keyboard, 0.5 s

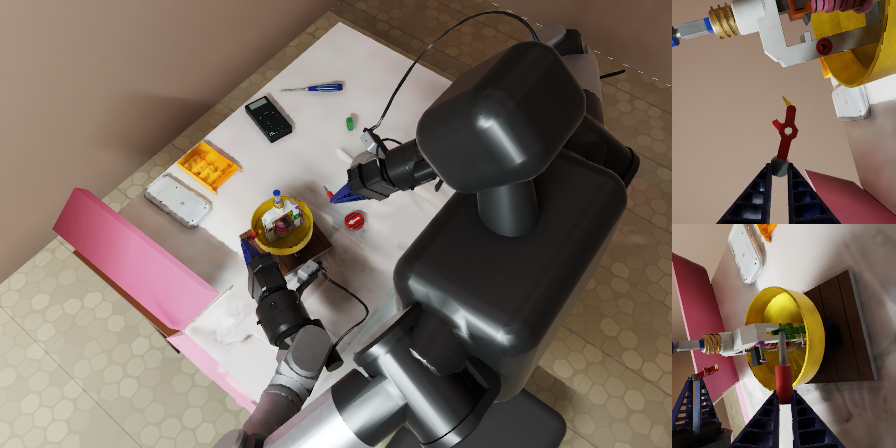R -8 977 631, -79 61 7, 61 75 24, 10. L -193 983 526, -43 13 90, -14 97 -20, 13. Camera 1153, -1 86 50, 100 1 0

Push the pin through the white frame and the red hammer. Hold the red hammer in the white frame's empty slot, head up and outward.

R> a58 f5 s44 q8 j9 x10 L> f13 w25 k5 e9 j9 x13
